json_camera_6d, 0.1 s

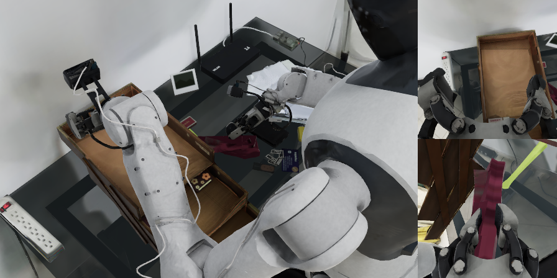R 67 -9 1401, -78 63 2, -12 -17 98, 21. L -258 -61 1053, -50 -11 86, 78 -48 40, 120. Camera 1137, 0 -63 -78
{"right": {"position": [0.067, -0.009, 1.401], "rotation": [-0.618, -0.758, -0.208, -0.116, -0.174, 0.978], "gripper": 0.021}, "left": {"position": [-0.258, -0.061, 1.053], "rotation": [-0.366, -0.872, -0.324, 0.783, -0.477, 0.399], "gripper": 0.120}}

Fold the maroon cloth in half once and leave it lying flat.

{"right": {"position": [0.065, -0.012, 1.408], "rotation": [-0.617, -0.776, -0.130, -0.114, -0.075, 0.991], "gripper": 0.020}, "left": {"position": [-0.258, -0.061, 1.053], "rotation": [-0.366, -0.872, -0.324, 0.783, -0.477, 0.399], "gripper": 0.120}}
